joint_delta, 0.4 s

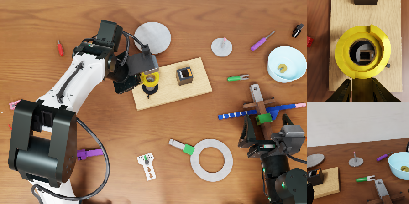R joints 4 1 0 -4 0 6, 244 -237 181, 99 5 -9, 4 -99 -11, 93. L joints -15 112 78 -41 25 56, 391 84 85, 15 -47 -87, -96 -28 -2, 21. Camera 35 35 898, 33 1 -94, 1 -100 0

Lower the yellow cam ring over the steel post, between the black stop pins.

L501503486502502499479
